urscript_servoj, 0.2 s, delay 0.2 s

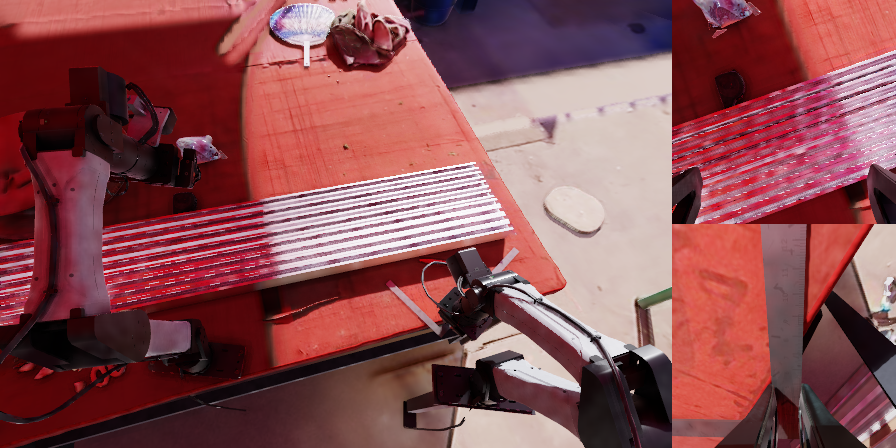R joints 21 67 26 -46 -1 63, 138 -252 14, 3 3 -100, -67 -74 -4, 16. L joints 13 77 98 -84 7 11, 277 351 315, 46 -2 -89, 0 -100 2, 98. Camera -104 15 839, 50 3 -87, 10 -100 2
servoj([0.3698, 1.1698, 0.4469, -0.8105, -0.0213, 1.1027]) # right
rq_move(213) # right
servoj([0.2187, 1.3458, 1.7059, -1.4578, 0.1177, 0.1867]) # left
rq_move(0) # left

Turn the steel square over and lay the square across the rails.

servoj([0.4036, 1.0879, 0.4054, -0.8522, -0.0244, 1.0154]) # right
rq_move(231) # right
